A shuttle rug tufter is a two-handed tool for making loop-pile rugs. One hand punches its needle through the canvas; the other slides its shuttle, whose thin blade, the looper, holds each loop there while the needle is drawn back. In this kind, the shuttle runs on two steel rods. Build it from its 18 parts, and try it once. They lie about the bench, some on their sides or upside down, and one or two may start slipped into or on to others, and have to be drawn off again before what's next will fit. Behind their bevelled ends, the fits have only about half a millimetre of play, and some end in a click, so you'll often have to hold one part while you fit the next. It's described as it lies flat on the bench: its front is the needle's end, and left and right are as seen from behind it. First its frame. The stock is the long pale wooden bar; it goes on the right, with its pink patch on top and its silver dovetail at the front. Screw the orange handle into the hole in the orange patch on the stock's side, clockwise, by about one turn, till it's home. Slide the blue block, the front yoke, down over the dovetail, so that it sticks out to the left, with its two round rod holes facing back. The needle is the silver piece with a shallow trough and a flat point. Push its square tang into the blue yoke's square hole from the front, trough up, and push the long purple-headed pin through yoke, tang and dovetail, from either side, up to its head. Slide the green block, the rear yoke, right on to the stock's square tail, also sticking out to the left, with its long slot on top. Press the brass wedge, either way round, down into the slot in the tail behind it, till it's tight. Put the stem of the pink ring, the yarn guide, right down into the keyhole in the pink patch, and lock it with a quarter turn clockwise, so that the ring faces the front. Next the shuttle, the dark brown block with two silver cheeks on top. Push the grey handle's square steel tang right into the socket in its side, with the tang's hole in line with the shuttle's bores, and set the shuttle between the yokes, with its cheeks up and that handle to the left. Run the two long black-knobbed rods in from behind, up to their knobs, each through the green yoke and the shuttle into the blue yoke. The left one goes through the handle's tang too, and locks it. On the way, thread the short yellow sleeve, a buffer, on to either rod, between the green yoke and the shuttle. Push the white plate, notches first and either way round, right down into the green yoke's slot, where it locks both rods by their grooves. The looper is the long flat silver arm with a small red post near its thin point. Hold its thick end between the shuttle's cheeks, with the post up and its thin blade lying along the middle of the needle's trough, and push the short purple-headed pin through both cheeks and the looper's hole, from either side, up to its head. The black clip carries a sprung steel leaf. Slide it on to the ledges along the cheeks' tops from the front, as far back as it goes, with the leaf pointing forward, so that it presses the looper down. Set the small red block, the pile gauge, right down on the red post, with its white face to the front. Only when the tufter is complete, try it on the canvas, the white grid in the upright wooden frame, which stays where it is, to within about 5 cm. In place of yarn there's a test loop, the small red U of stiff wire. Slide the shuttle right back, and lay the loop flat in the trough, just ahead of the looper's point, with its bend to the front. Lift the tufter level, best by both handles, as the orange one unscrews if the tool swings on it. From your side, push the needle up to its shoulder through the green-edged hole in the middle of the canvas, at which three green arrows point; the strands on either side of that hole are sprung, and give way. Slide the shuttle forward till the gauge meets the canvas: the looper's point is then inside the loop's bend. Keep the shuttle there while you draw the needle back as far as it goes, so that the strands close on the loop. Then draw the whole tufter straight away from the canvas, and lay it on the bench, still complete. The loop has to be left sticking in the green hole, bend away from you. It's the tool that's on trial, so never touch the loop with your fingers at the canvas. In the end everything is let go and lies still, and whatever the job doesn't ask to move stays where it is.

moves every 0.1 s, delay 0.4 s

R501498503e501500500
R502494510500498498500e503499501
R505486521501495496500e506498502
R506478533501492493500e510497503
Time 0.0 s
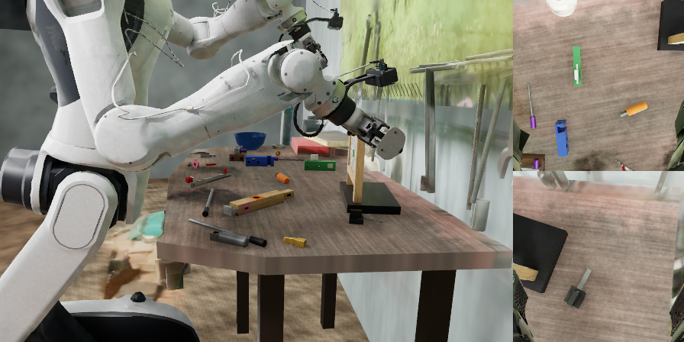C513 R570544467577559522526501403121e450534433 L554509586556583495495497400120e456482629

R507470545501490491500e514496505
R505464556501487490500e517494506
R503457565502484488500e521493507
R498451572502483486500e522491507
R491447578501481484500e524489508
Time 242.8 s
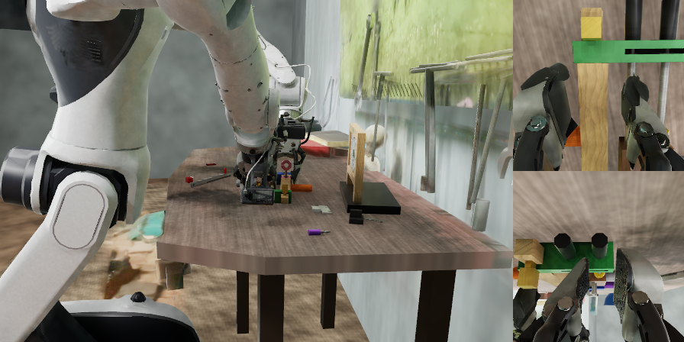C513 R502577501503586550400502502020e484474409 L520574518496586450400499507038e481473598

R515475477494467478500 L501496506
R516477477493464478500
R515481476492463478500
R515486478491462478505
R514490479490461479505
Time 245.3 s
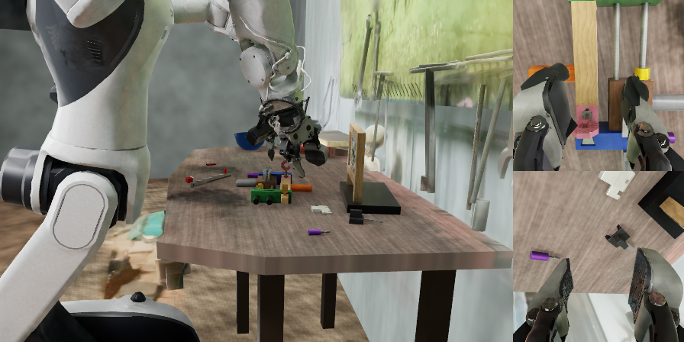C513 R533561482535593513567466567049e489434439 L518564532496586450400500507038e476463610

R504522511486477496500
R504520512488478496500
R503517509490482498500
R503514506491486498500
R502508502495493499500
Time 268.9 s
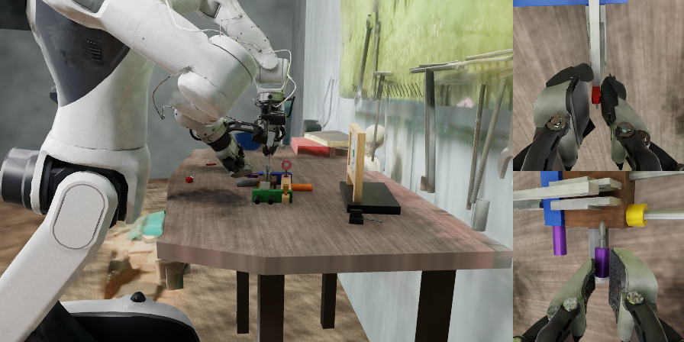C513 R497576540550576541496550413011e487508441 L511570572498597474400499506006e468452620

R502498500
R502498500
hold
hold
hold
hold
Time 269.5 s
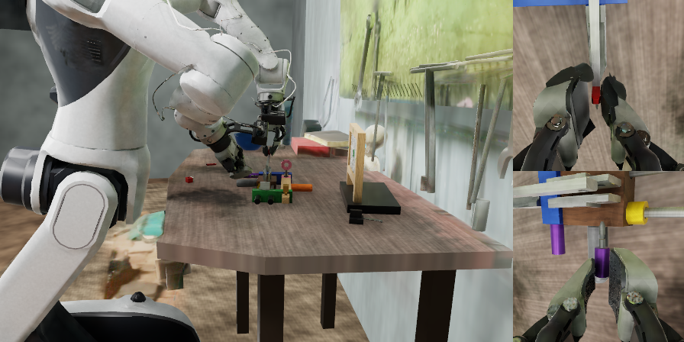C513 R497576540550576541496550413011e487507442 L511570572498597474400499506006e468452620

L500501499
L500502499
L500504500
L500506500499500501495
L499506500
L499506501
L499505501
L500504501
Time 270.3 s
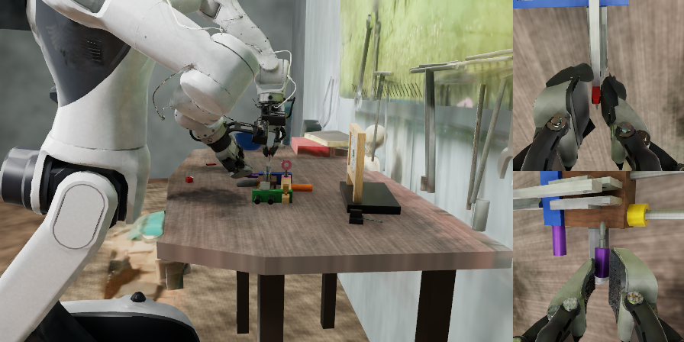C513 R497576540551576541496550414011e488507442 L512571572497596474400499506006e468453620

L500502500
hold
hold
hold
L499501500
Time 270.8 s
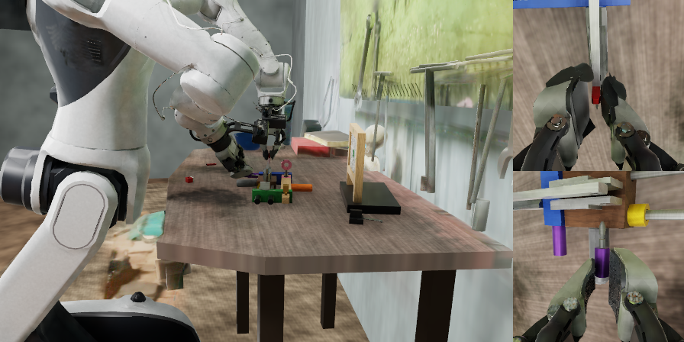C513 R497576540551576541496550414011e488507442 L512573572497596473400498506006e469454619

L500502500
L499504500
L499506501
L500507500
L500507500
L500504500
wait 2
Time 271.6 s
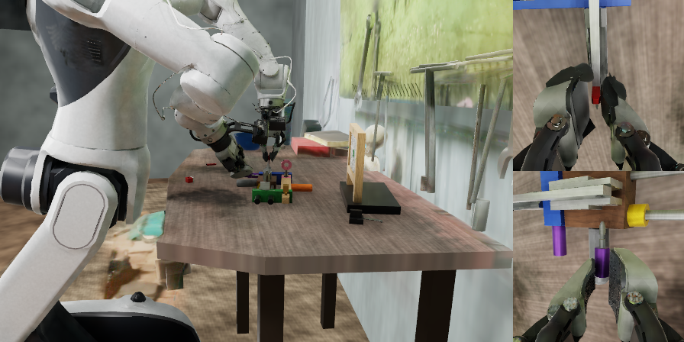C513 R497576540551576541496550414011e488507442 L511574572497596473400499506006e469455619

hold
R501500500
R503500500501500499490
R505500499
R505501498e506491501
R505501498501500499490e507490503
R505500500
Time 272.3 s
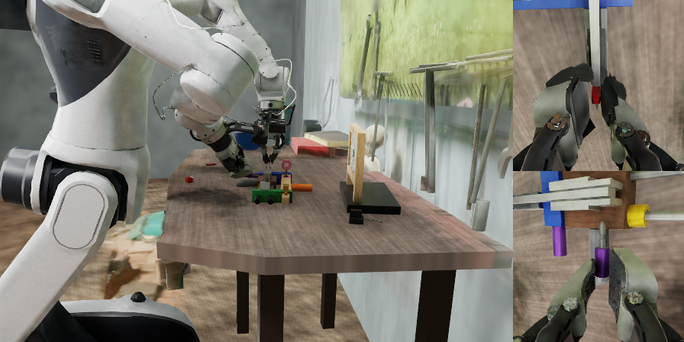C513 R497576540551575542496550414011e488506442 L511576572497596473400498506006e469456618

R504501500
R504501500
R504501500
R504501499
R504501499
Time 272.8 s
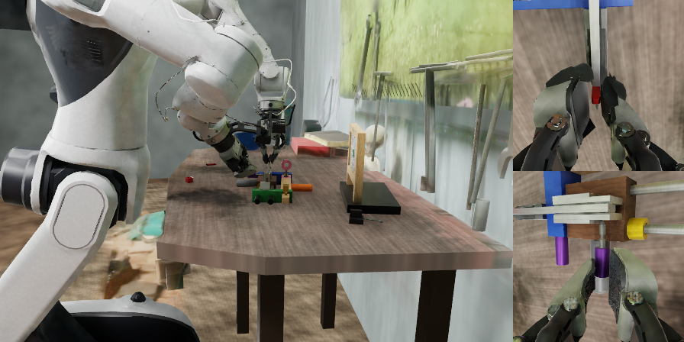C513 R500575540552574543497552415011e489503441 L511576572497596473400498506006e469456618

R503501499e503496503
R502501500e503496503
hold
hold
hold
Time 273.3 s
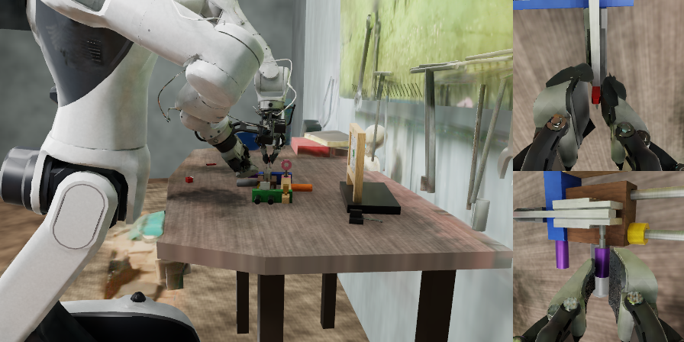C513 R501576540551574543497552415011e490503441 L512576572497596473400499506006e469456618

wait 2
R503500500
R505499499
R507499499
R510499499
R511499498
R513499498
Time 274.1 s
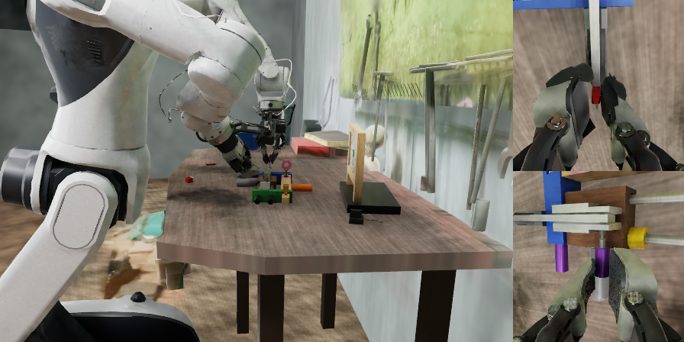C513 R502576540552574543497552415011e491501442 L512576572497596473400499506006e469456618

R514499497 L498500499
R512498497 L498500499
R508498498 L498500499
R503499500
R503499500
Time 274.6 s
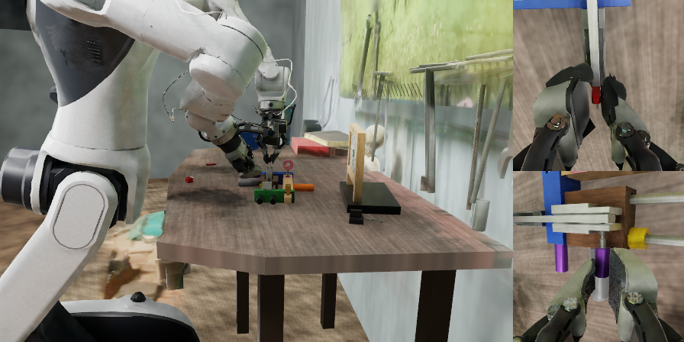C513 R503576540550575544497552415011e491500442 L512576572497596474400499506006e469456618

R502499500
R502499500
R502499500
R502499500
R502499500
R502499500
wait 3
L500500500500500500514
L500500500500500500510
L501500500500500500507
L502500501
R498500499500498501490 L502486501
R497500498500497501490 L502472501
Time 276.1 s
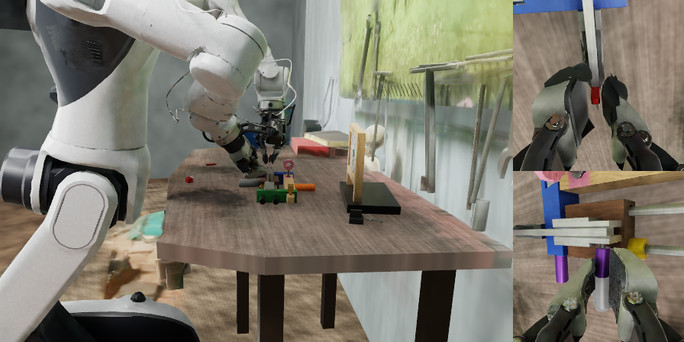C513 R506576539552574543497552415011e491500441 L511576572497596473400498506012e469456619

R498501494500497500490 L503470495501486503500
R497501492501496500490 L503477489501472506500
R497501489 L502481485501466508500
R496501487 L502481483501464510500
R496501486 L502483482502461511500
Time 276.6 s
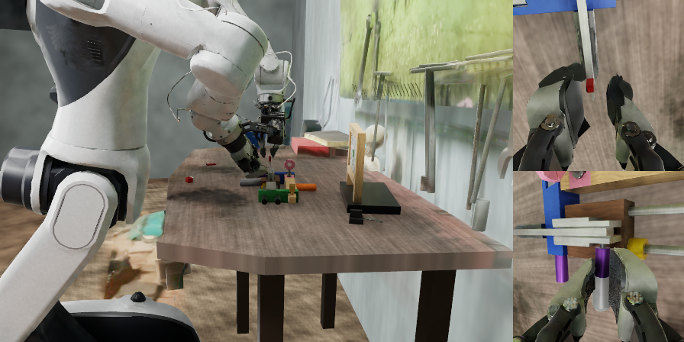C513 R507575539551574544498552415011e492499440 L511569571496596473400496502015e468452619

R496502486 L502486481502459511500
R496502486 L501491480502458511507
R495501486 L501495480502458511507
R495501486 L499498479501458512509
R496501486 L499499479500457512505
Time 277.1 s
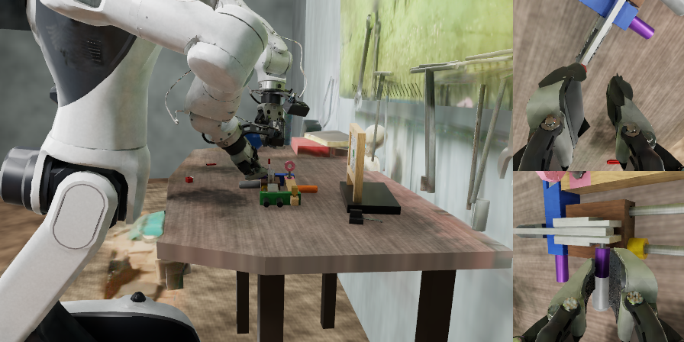C513 R507575533550573546501553415011e491496434 L511561563497596472424480439015e468448618

R496502488 L500500478501457512507
R496502490 L499500479501457512505e504514498
R496502495 L500501479500457512507
R496501498 L500502479501458512500
R496501500 L499506479500457512506
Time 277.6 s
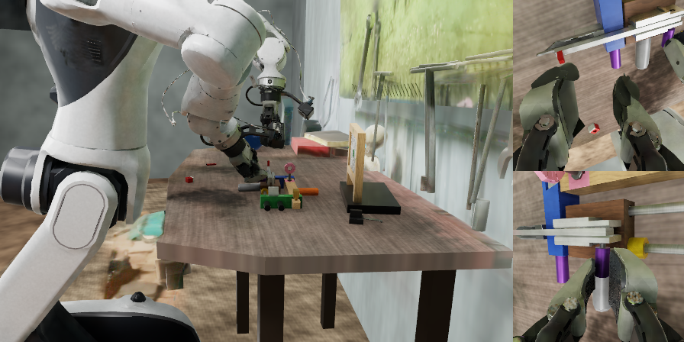C513 R506575526551573546501553415011e490494428 L512559553498596473497473404026e470451617

R496502500 L500509479500457512500e508510490
R496502500 L499514482501459512500e512500483
R496502500 L501517485503459512500e514500480
R497501500 L501519488503464511500
R497501500 L500519490502472508500
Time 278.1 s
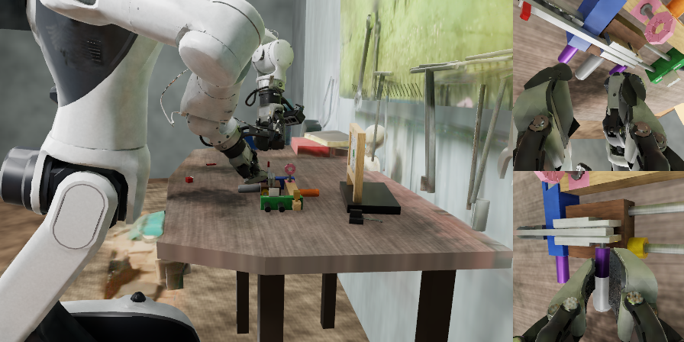C513 R506575525551573546501553415011e490494427 L511560542498596471571481432035e471461617

R497501500 L500515492501480505500
R498501500 L500512493500485504500
L502505496500492502500
L501502499
L502499499
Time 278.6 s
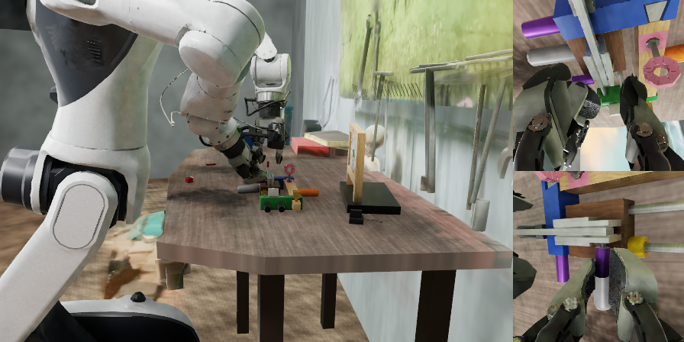C513 R506576525550573546501553415011e490493427 L511568535498596472599498487036e476464610

L502499499
hold
hold
hold
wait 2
L500505500499498500500
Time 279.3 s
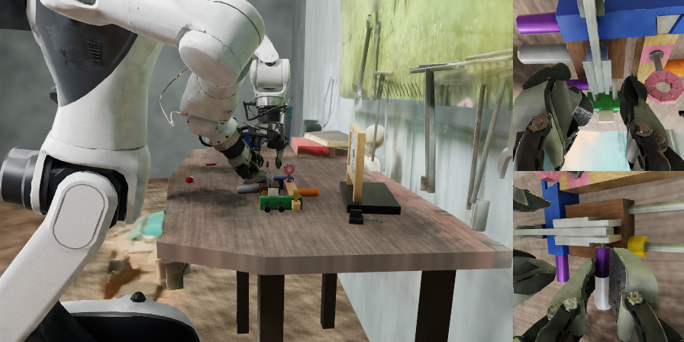C513 R506576525550573546501553415011e490493427 L511570534499596472600501497036e477466609

L500510501498496499500
L499508501498497499500
L498507502
L498507501499498500500
L499509502e496512505
L499509502500498500500e495513505
L499505501
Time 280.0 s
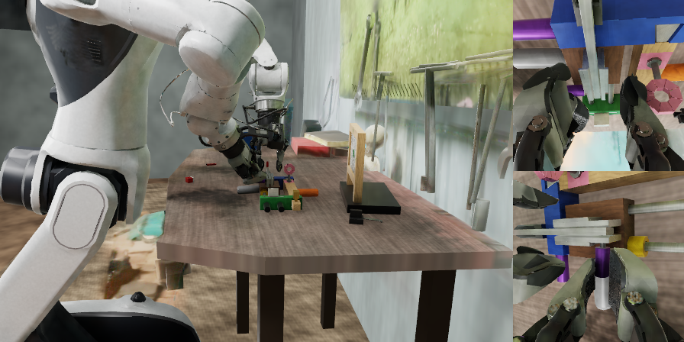C513 R506576525550573546501553415011e490493427 L512573534501596470600499500036e476468609

L499505501499499500496
L500506502
L500505501
L500503502500499500467
L500502501500499500467
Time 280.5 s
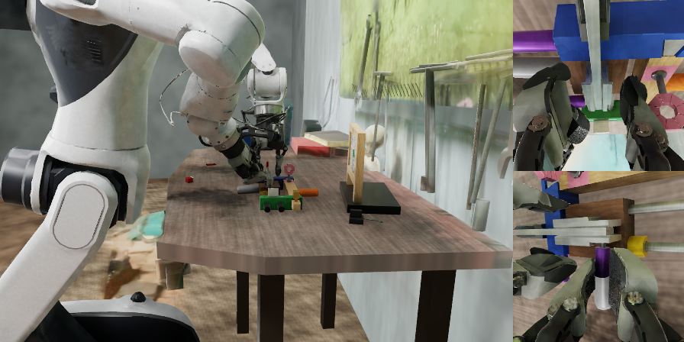C513 R506576525550573546501553415011e490493427 L511576534502595470600499503036e475472610

L499501501500500500478
L499501501500500500478
L499501501500500500478
hold
hold
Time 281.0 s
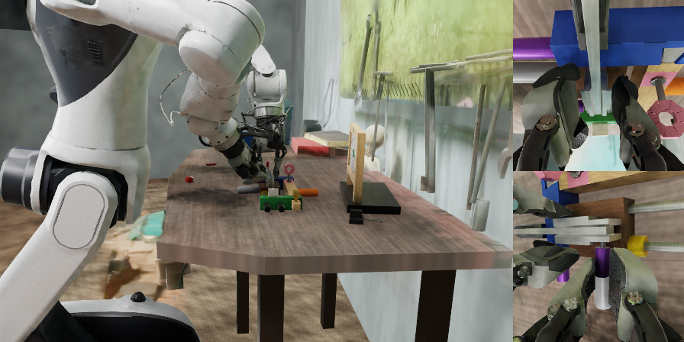C513 R505576525550573546501553415011e490493427 L511577534502595469600499503023e475473610

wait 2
R500500500500498500490
R500500499500497499490
R501500499501496498490
R502500499501495498490
R504499499501496499490
R506499499
R508499500
R509499500
R508499500
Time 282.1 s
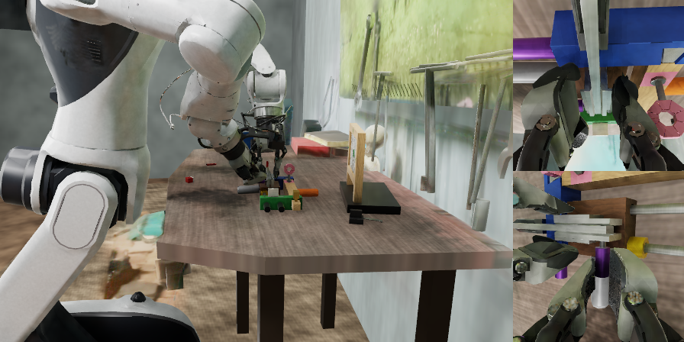C513 R505576524548572550507553416011e490492426 L511577534502595469600499503023e475473610

R508499499
R507499499
R507499499
R507499499
R507499499
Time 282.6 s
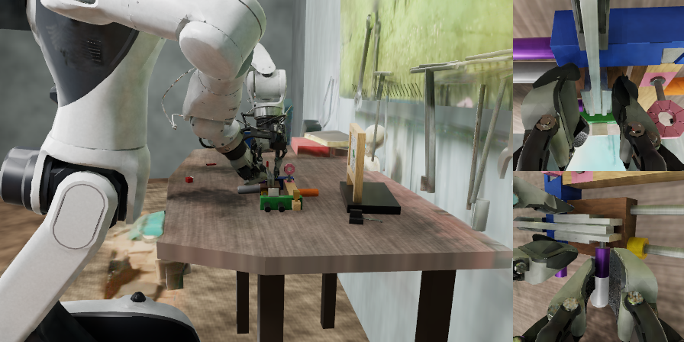C513 R506576525546572551508554416011e490491425 L512577534503595469600498504023e475473611

R507499499
R507499499
R507499499
R507499499
R507499499
R506499499
R504499500
R503499500
R502499500
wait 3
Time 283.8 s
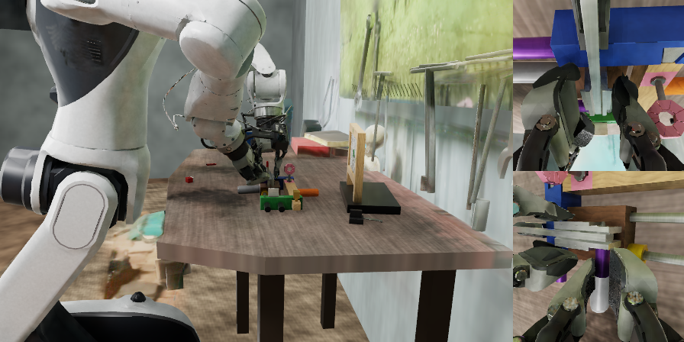C513 R507576525547572551508554416011e491491425 L512577534503595469600498504023e475473611

hold
R501499500500500500514
R500500500500500500510
R500500500500500500507
R494503500
R495488491
R497473481
R509471469492491496500
R517479461484483491500
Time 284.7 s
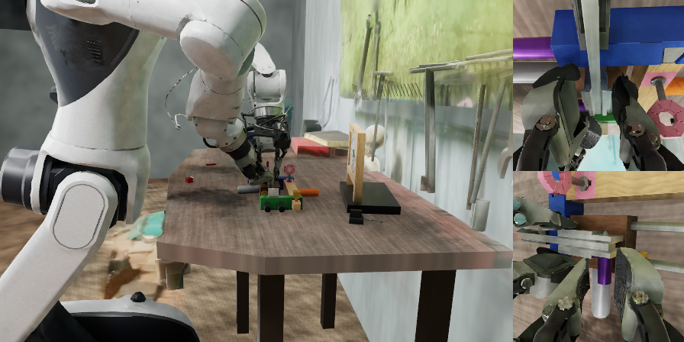C513 R509575525549571551508554416020e491489424 L511577534503595469600498503023e475473611

R524482455480479488500 L500498500
R524483454478477488500 L500495500
R527484452477475487500 L500493499500503500490
R528486451476473487500 L502492497499506499490e500500501
R529490451474470488500 L504493494499512499490e502501496
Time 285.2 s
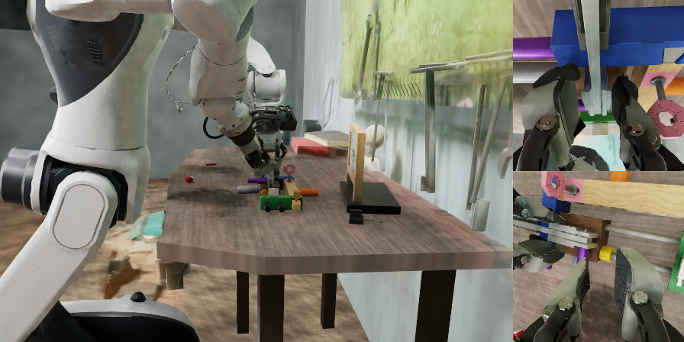C513 R511565512545575548526540412020e489474416 L511577534502595469600499503023e475473611

R531492452474469488500 L505494491498515499490
R532495456474468488506e495462520 L506494488498519499490
R530498459474468490506e498471523 L505494488498523499490
R528500467475467492507 L505494487498525499490
R528500472475466493500 L505494487498525499490
